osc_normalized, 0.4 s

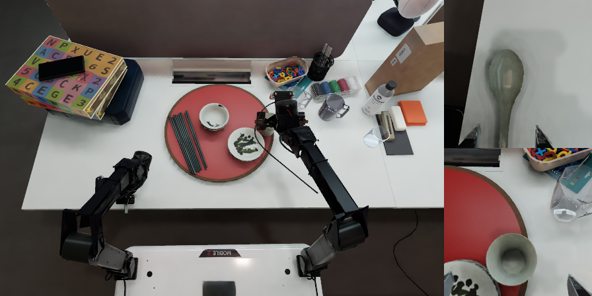R 475 -209 199, 71 -1 -70, -1 -100 1, 83. L 250 346 51, -3 53 -85, 99 11 4, 37. Camera 3 1 1024, 39 -2 -92, -2 -100 1

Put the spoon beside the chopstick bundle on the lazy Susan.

[-0.002, -0.001, 0.010, 0.001, -0.010, 0.000, -0.91, 0.001, 0.000, 0.001, -0.002, -0.005, 0.003, 0.19]
